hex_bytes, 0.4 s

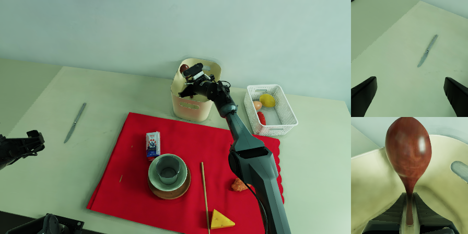R 59 600 630, -38 53 75, 84 -13 52, 8. L -428 476 266, -29 67 68, 92 -1 39, 99. Camera 694, 0 80 60, 100 0 0

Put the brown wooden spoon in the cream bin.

7D17E684E7EE8077F9FB7800800800800800800007
